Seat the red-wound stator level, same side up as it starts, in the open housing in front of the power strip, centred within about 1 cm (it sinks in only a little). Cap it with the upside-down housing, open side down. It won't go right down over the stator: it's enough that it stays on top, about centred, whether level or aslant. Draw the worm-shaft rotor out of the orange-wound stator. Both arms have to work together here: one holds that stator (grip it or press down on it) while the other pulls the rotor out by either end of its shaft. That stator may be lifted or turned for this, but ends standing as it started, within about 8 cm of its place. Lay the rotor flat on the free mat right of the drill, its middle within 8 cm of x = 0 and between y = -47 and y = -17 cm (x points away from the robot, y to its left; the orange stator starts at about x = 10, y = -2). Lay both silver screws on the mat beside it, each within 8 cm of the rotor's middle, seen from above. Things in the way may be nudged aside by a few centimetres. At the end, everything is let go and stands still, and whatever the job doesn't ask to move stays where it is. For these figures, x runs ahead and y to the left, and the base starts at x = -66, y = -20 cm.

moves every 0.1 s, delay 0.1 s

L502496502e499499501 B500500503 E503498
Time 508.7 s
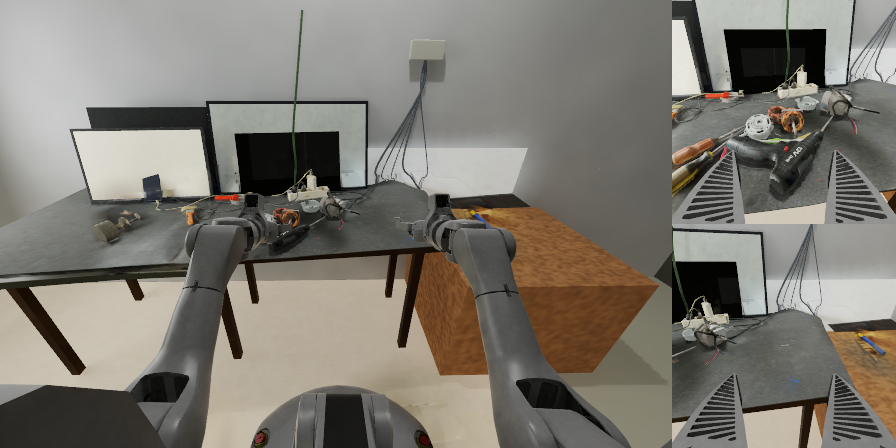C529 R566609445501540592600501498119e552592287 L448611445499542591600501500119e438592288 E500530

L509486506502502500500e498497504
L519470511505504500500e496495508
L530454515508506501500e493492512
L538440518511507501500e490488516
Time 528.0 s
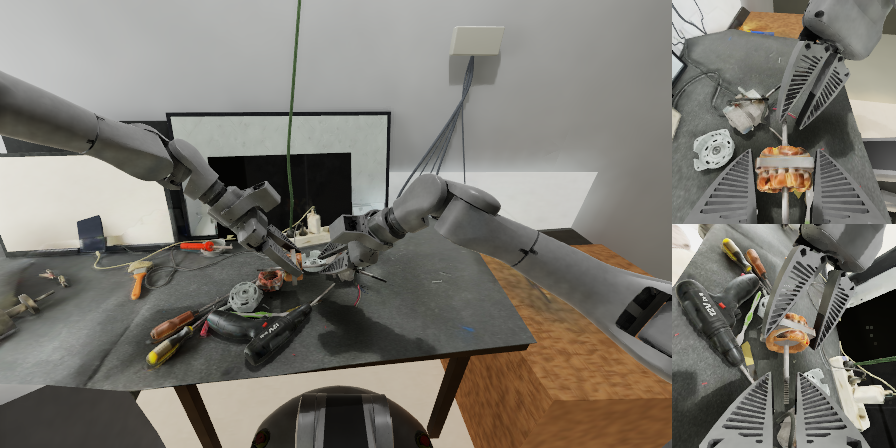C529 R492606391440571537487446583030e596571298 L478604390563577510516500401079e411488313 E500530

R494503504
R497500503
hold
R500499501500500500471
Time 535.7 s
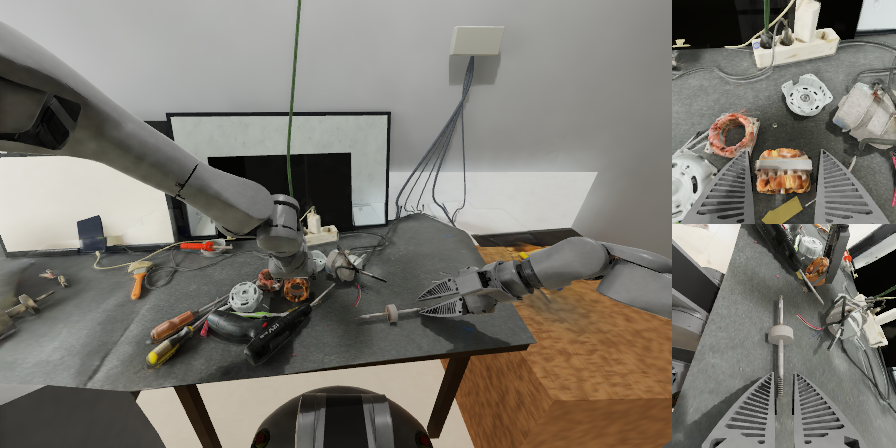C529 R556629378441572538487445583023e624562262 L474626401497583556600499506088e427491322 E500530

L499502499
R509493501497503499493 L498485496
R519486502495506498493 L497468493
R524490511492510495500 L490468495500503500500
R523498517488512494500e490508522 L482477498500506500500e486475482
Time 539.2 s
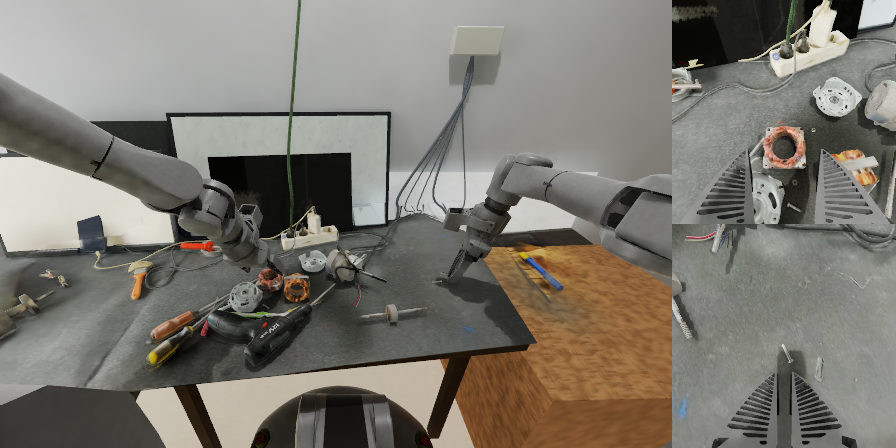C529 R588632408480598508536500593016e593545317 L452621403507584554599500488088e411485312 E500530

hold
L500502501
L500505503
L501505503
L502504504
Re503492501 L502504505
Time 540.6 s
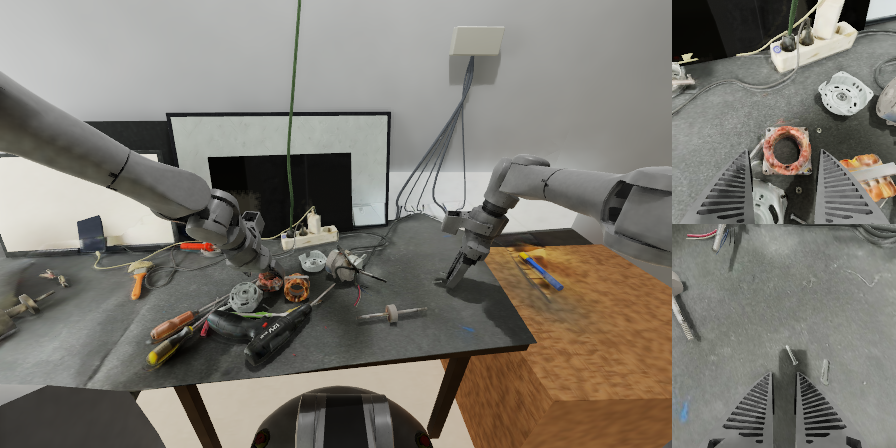C529 R586633407480598506536501593029e594543317 L451627406506584554599501488088e414489315 E500530

R494500506 L503504505
R495503504 L502504505
R495503503 L502504505
R494504503 L503504505
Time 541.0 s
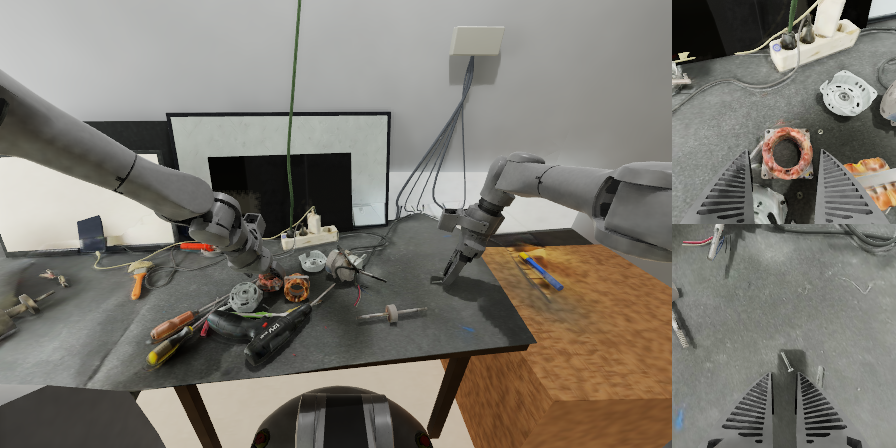C529 R584633409480598507536500593030e592542319 L451629407506584554599501488088e415491317 E500530

R495505502 L503504504
R495505502e495497503 L503505504
R495505502e494497503 L503505505
R496499507 L503504505
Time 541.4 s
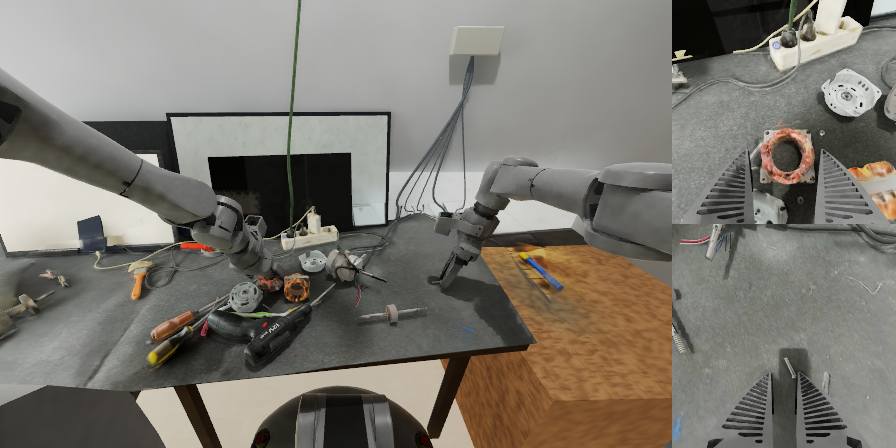C529 R582636409480598507536501593030e589542319 L452631409506584554599501488088e416492318 E500530

R497502504 L502504505
R498505502 L502504505
R498506501 L503504504
R498504500 L503502503
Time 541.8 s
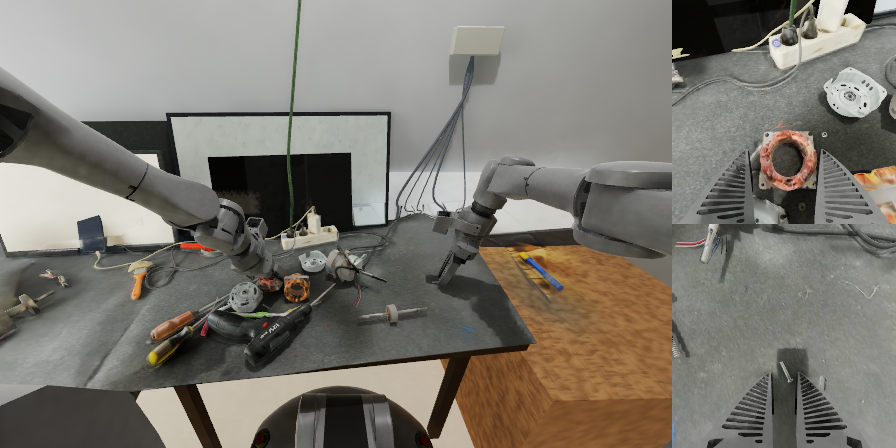C529 R582636410480598507536500593030e587542320 L452634410506584554599501488088e417494319 E500530

R499503500 L503500502
R500503500 L503498502
R501503500 L503498502
R500503500 L502499502
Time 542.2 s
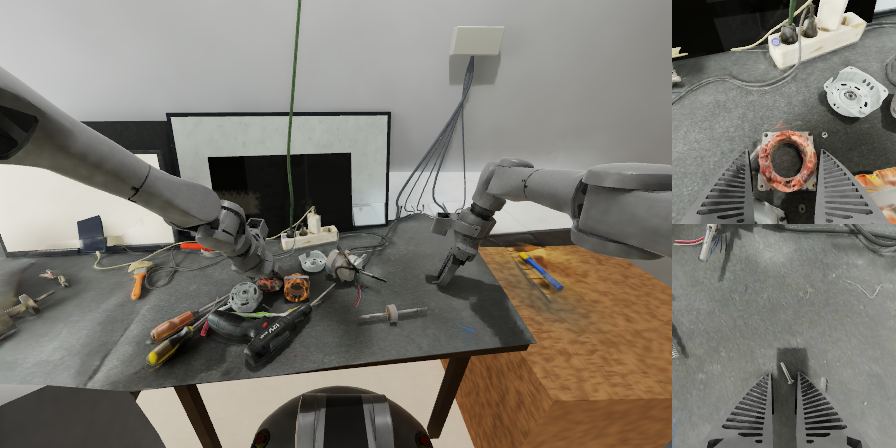C529 R581637410480598507536500593030e586543320 L452634410506584554599501488088e417494319 E500530

R499502501 L502499502
R499502501 L502498501
R499502500 L502498501
R499503500e501496501 L502498502
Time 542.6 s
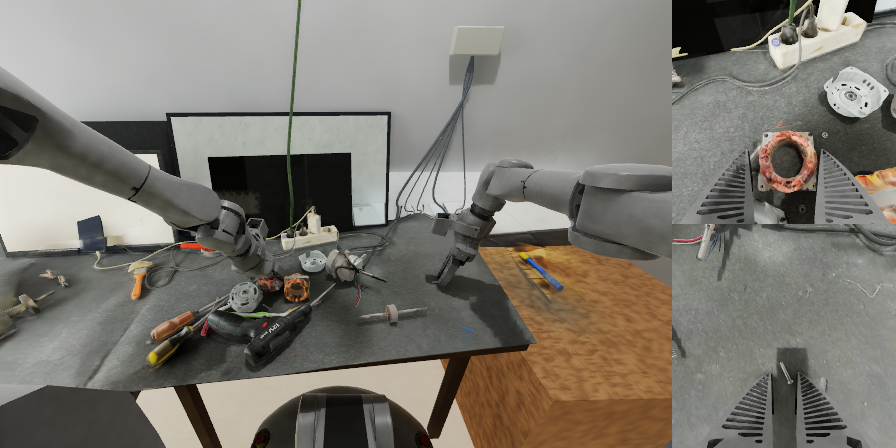C529 R581637410480598507536500593030e586543321 L452634410506584554599501488088e418494319 E500530

R500503500 L503498502
R500500500 L500500500
R500500500
R502500501
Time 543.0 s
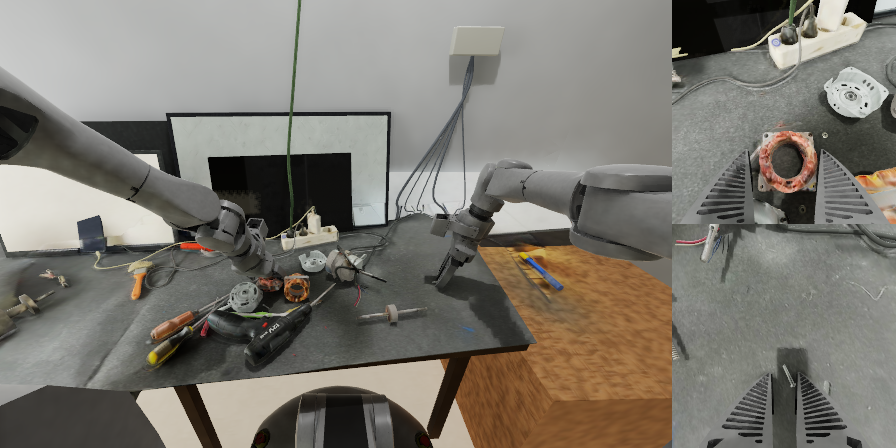C529 R580637410480598507535501594030e586543320 L451634410506584554599501488088e417494319 E500530

R503500502 L502499500
R502501501 L502499500
hold
hold
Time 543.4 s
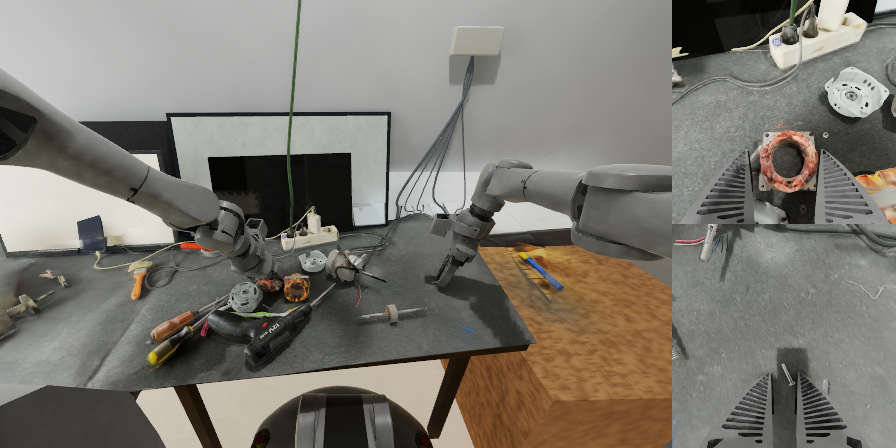C529 R581637410480598507535500594030e587543320 L451634410506584554599501488088e417494319 E500530

R502501501e496500501
R501501501e496500501
R501502499
hold
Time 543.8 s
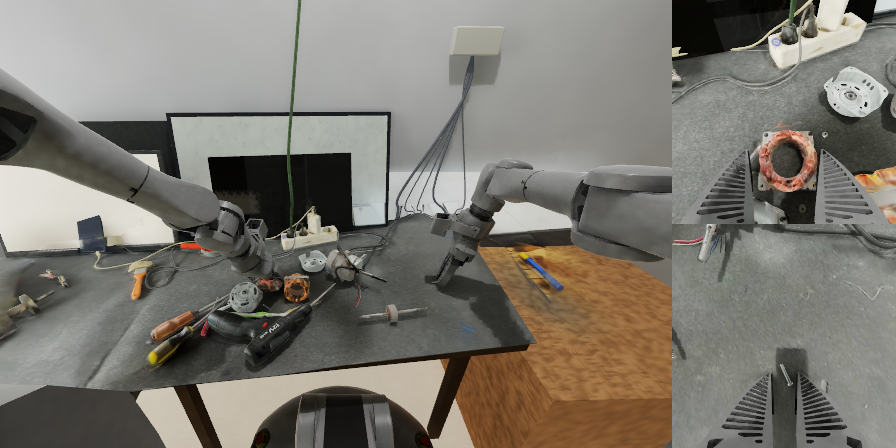C529 R581637411480598508535500594030e587543320 L452634410506584554599501488088e417494319 E500530

hold
hold
L502499502500499500500
R500502500 L505497504500498500500
R500502500500500500470e494500502 L503498503
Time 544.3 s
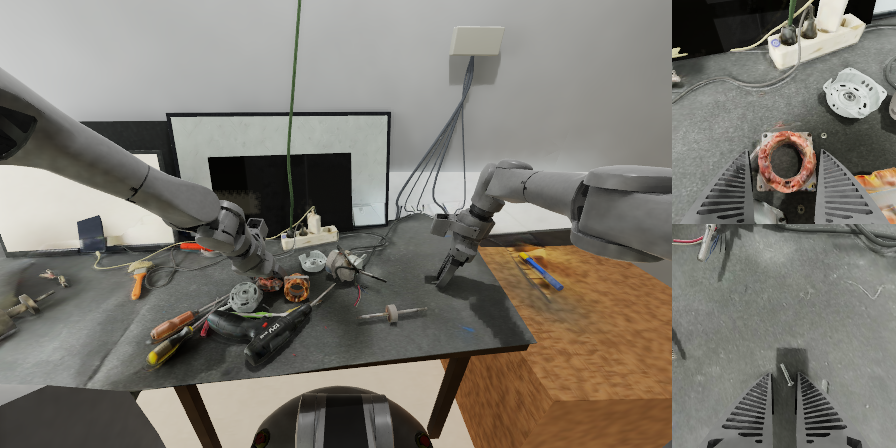C529 R581638410480598508536500593030e586543320 L452634410506584554599500488088e417494319 E500530

R500502500500500500470
R499502499499499500488 L498501501500499500460
R500502499499499500495 L498501501500499500460
R500502499500499500495e505497499 L499501500500499500460
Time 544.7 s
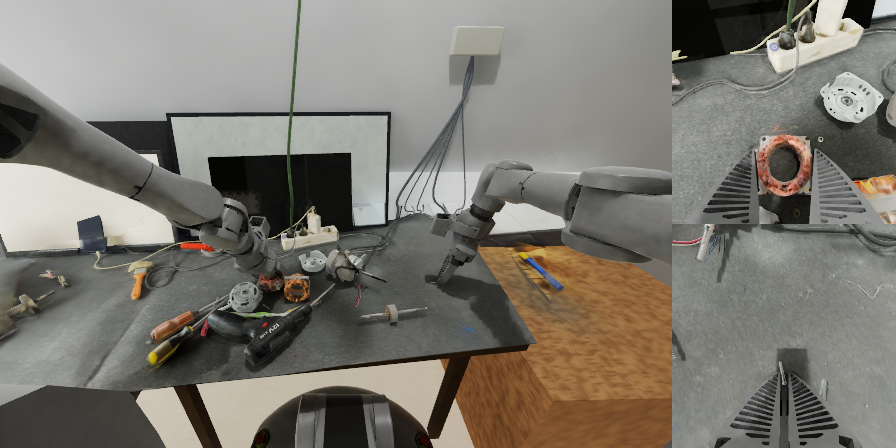C529 R581638411480598507536500593007e584544321 L453633411506583555599500489072e418494319 E500530

R500501499500500500495e511496498 L499501500500499500460
R500500500 L500500500500500500460
R500500500 L500500500
R497500500
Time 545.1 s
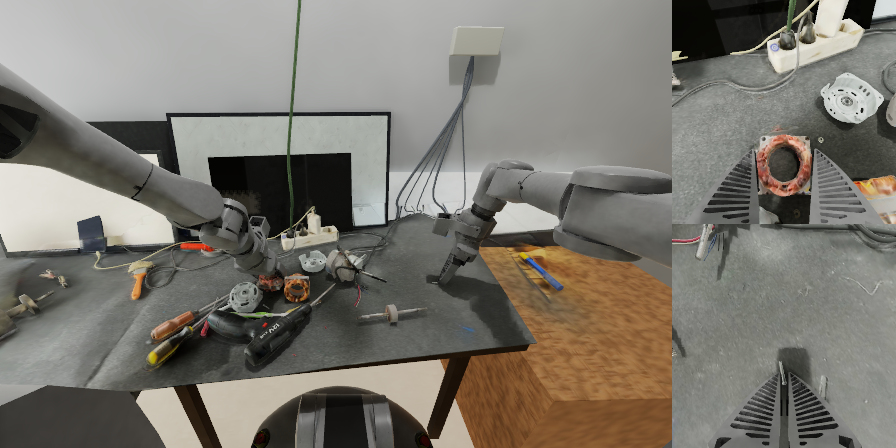C529 R582637410480598507536501593007e582544322 L453633411506583555599500489072e418494319 E500530

hold
Re498500501
Re495500502
R500504497
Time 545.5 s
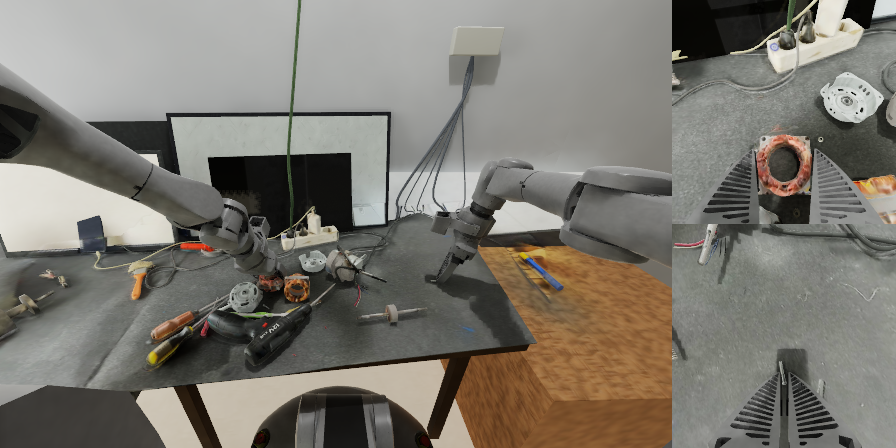C529 R581636411480598508535500594007e583544321 L453633411506583555599500489072e418494319 E500530

R500502499
hold
hold
hold
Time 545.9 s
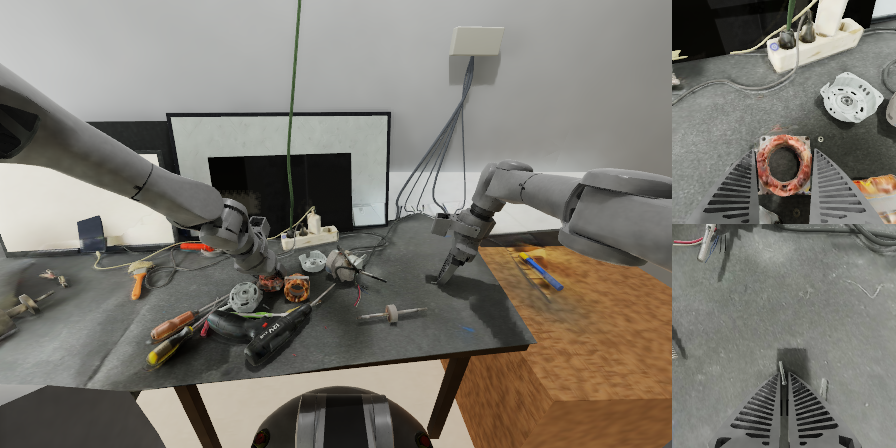C529 R581637410480598507536501593007e583545321 L453633411506583555599500489072e418494319 E500530

hold
R500498500 L505486504
R500497500 L510473508
R501498500e499498501 L508477508
R501496501e501496501 L510485510501501501490
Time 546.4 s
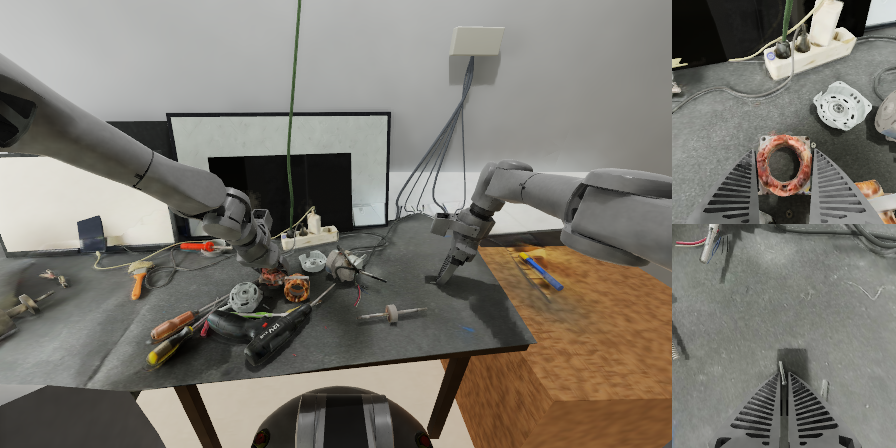C529 R581636411480598507535500594007e584545321 L456627412507584555599500489072e419491319 E500530

R501497498e504495501 L513489512
R502493502 L515489513
R502495502 L509494507500501500490
R500492500 L506498504
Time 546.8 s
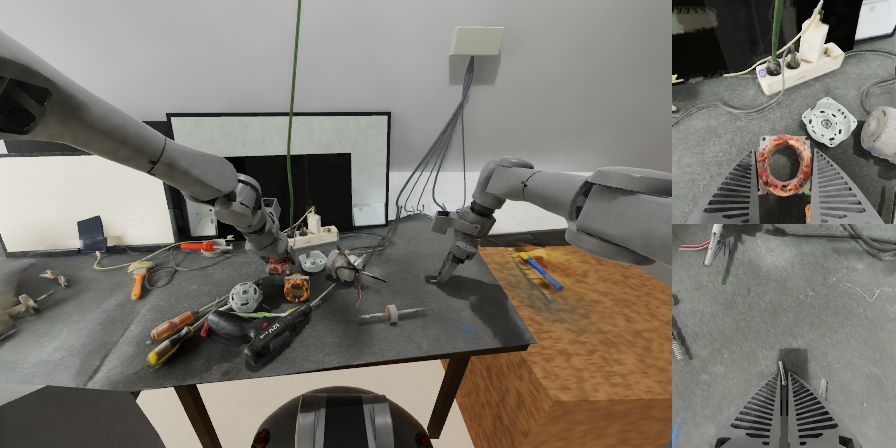C529 R581635410480598507535501594007e586544320 L461622417507583555599500488072e422489320 E500530

R498490498 L505499503
R498489498e519487497 L505499503
R499491498e515486499 L504501502
R502488503 L504501502
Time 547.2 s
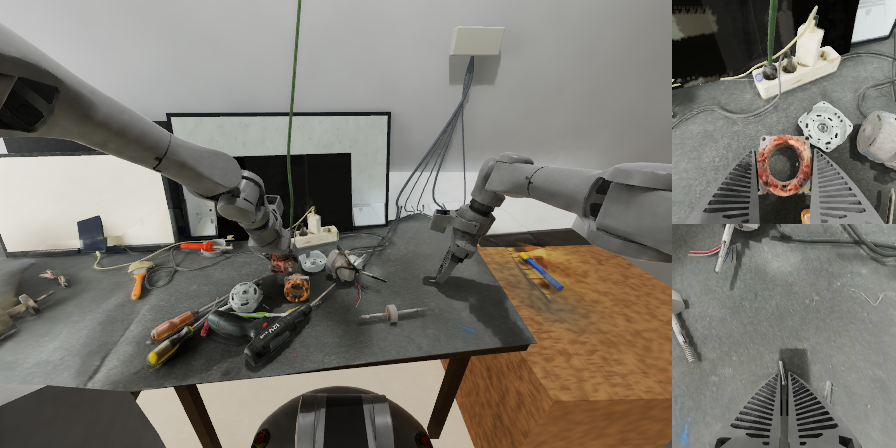C529 R579633409479598506535501594007e590542319 L462621418507583555599500487072e424489320 E500530

R500492501 L503501500
R499495497
R498495497
R500498498
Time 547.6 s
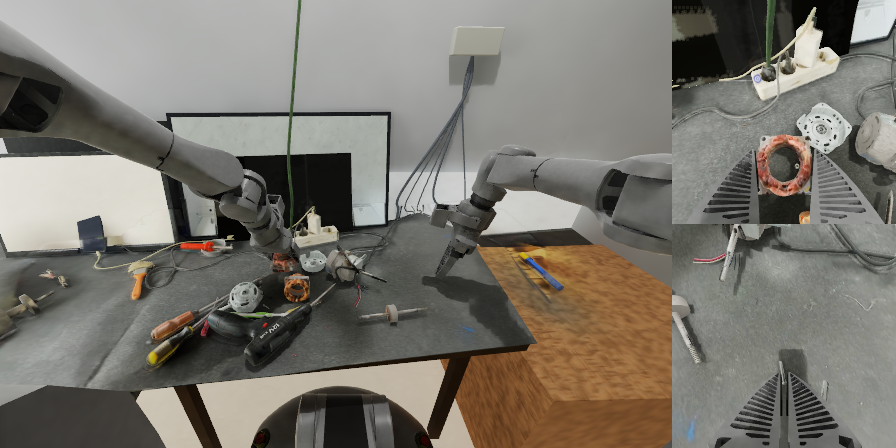C529 R578629409480598507535501594007e594539319 L463621419507583555599500487072e424489320 E500530

Re503492501
Re502492501
R501495504
R500497502
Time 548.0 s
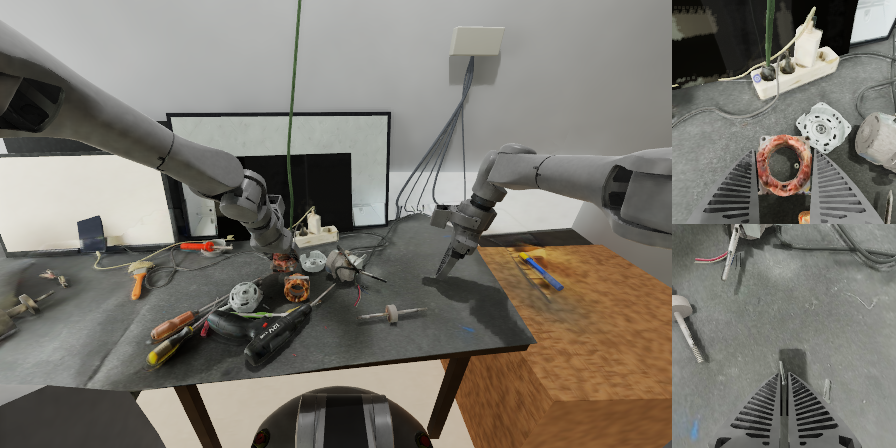C529 R578629408480598507536501593007e595538318 L463621419507583555599500487072e424489320 E500530

hold
hold
hold
hold
hold
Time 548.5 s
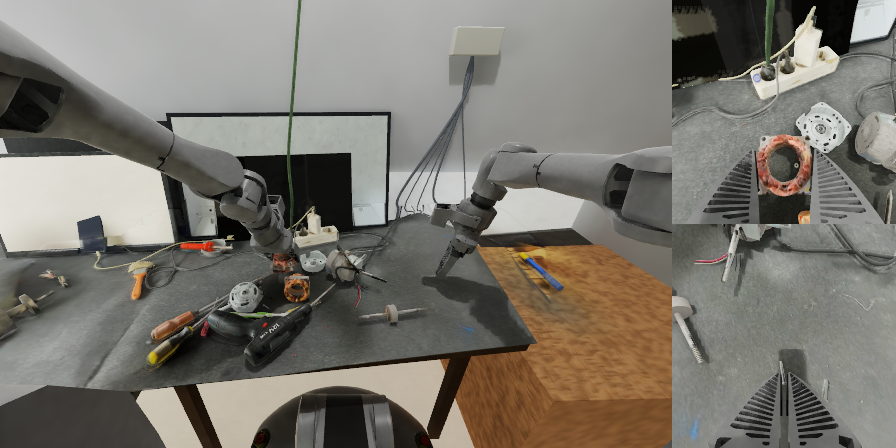C529 R578629408480598507536501593006e596537318 L463621419507583555599500487072e425489321 E500530

hold
R487496481 L516500512
R474492462 L532499525500501500490
R472491449 L538500530
R473492448500500500495 L538502528499502501490
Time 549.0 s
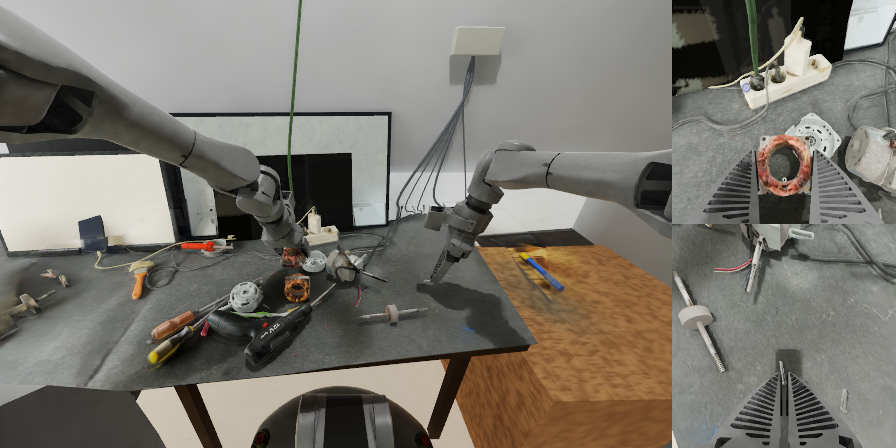C529 R571628399480598507535500594006e605535313 L471620425507583555599500487071e432491324 E500530

R472495452 L531505521
R472499453 L523507516
R474507454499500499495 L511511507
R476513456 L505512502
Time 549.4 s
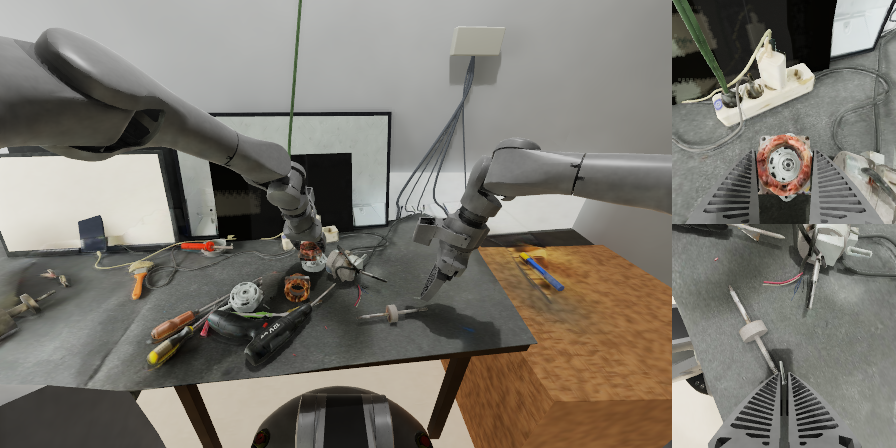C529 R558626380479598508534500594006e614535305 L482622433508584554599500486071e444497327 E500530

R481519465 L501511500
R487524473 L499507502
R493521484 L498504503
R497516491e501502498 L499502503
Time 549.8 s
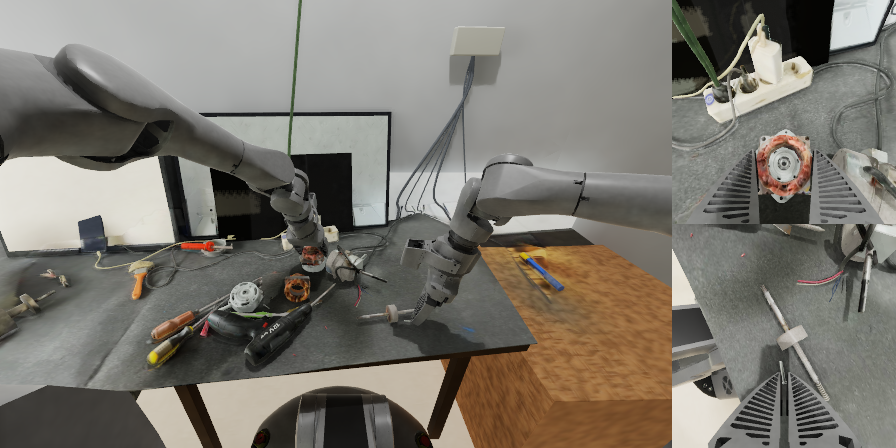C529 R550633368480598507534500594006e615539302 L483626433508584554599500485071e446499328 E500530

R499508497e501497500 L499501503
R499502502 L499500503
R499500503 L499500502
L499500502
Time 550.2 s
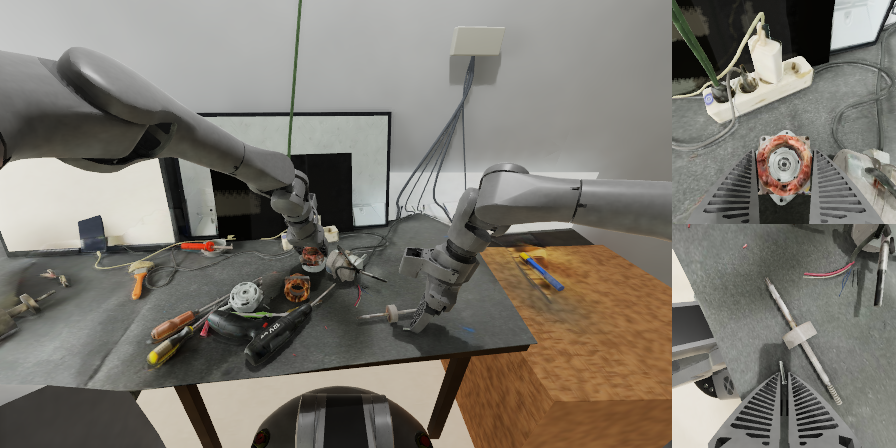C529 R550636366480598507534500594006e616540302 L483626433508584554599500486071e446500328 E500530

L499500502
L499500502
L499500502
L499499502
L499499501
hold
R500500499500499500514 L499500501500500500521
R500499499500499500511 L499500501500500500521
R501498501501500500509 L499500501500500500519
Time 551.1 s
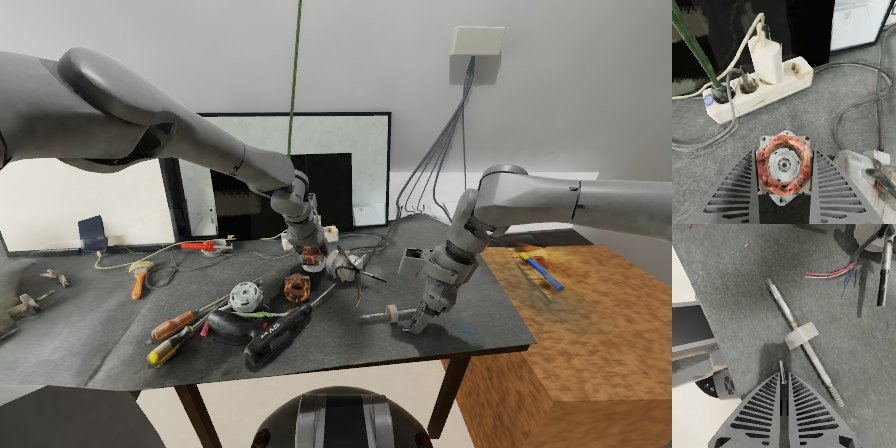C529 R550637366480598506534501594011e616540302 L483626433508584554599500485079e446500328 E500530

R501498502 L500500500500501500505
R504484501501500503500 L498484497500500500500
R506470499502500506500e518483485 L495469494
R512464500505500512539 L486469486501495499508
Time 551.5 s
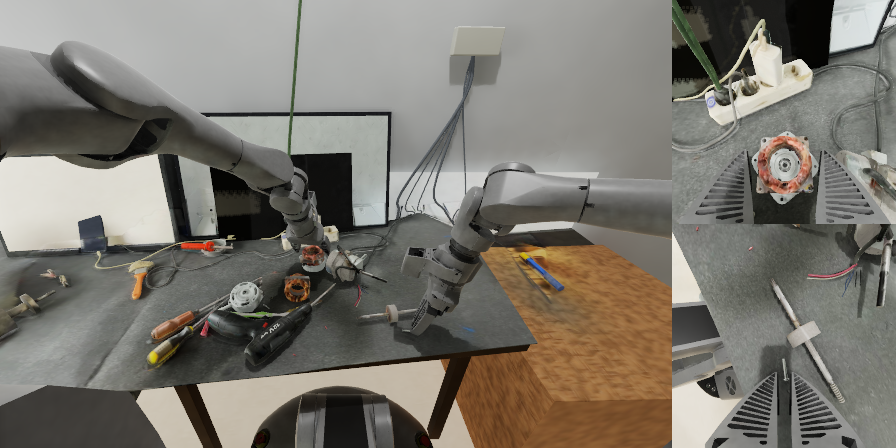C529 R550633365477597507533501594015e618538298 L483623433508584554599500485091e444498327 E500530

R519467499507501517539 L478477477501492499508
R522474497507501517522 L470488467501490498505
R520479496506501516505 L464494462502489498500
R515486497504501510500 L463498458502488498500
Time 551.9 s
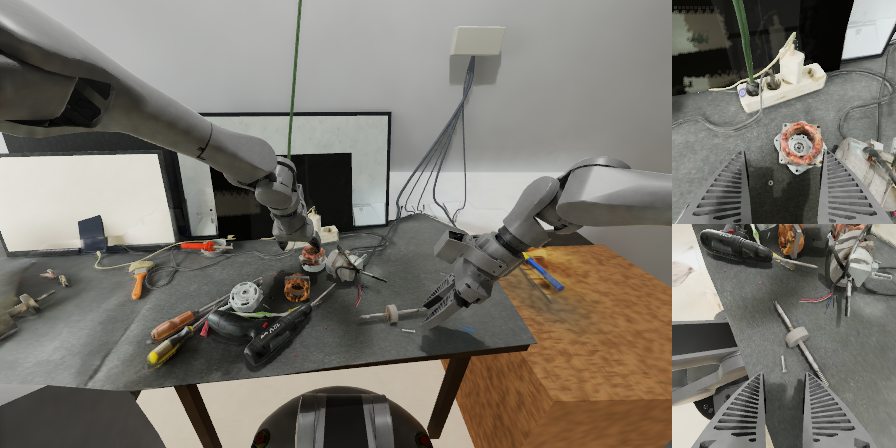C529 R555621364456589515532500595053e629533281 L473616422503583556600499496097e432489323 E500530

R511492499502501506500 L464497458502488498500
R505496500 L464497459502488498500e460497479
R503498501 L465497459502488497500e463498479
L465501458501489497500
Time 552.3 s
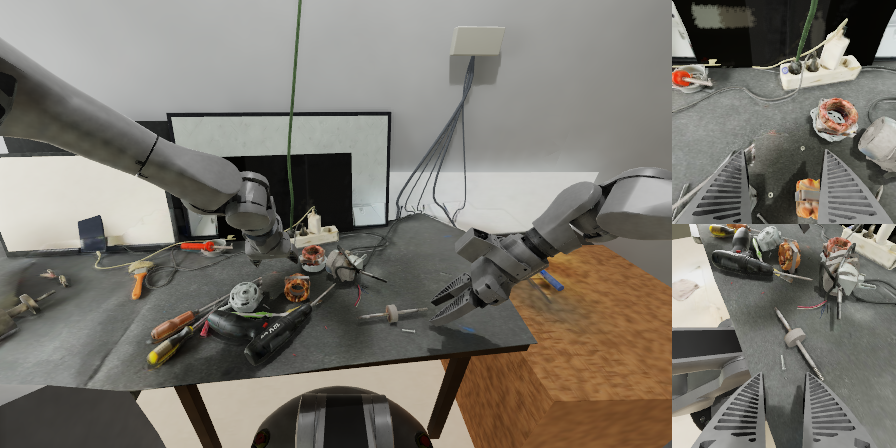C529 R558619363449584517533500594053e632533272 L457616405494581558599497513098e416486315 E500530

L466500459501491498500
L470501465502493498500
L476501470502494498500
L485500480501496499500e490497489
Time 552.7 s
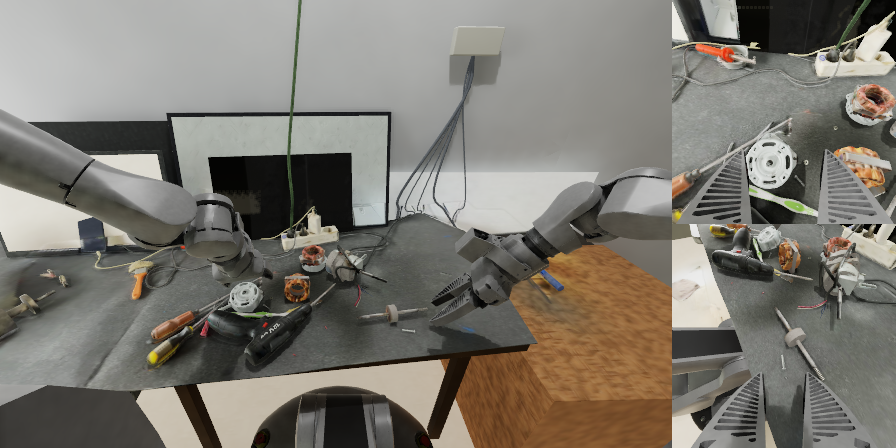C529 R558619363449584517533501594053e632533272 L443618389489581558597495525098e405487308 E500530

L492498489e497495494
L498496497
L502497500
L502499500
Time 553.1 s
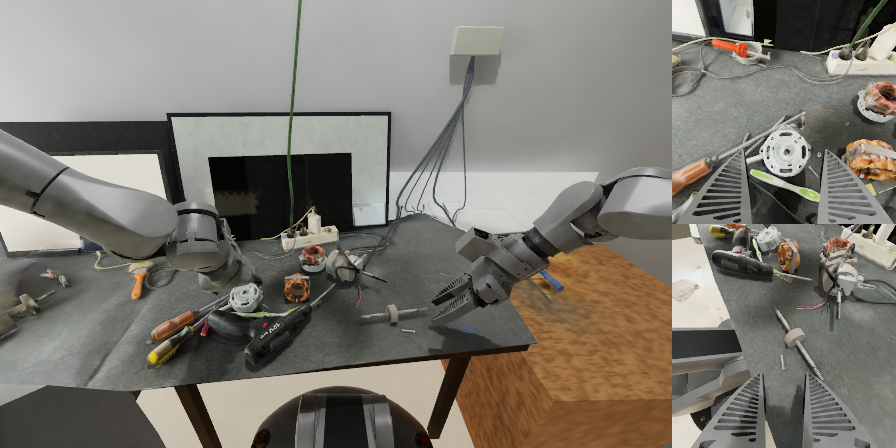C529 R558618363449584517533500594053e632533272 L439619385488580558596495528098e402487305 E500530

L502499500
L502499500
L502499499
L502499499
L502499500
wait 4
L501513505500496497500
L500527510501492494500
L495534508500494496500
L495532505499497499500
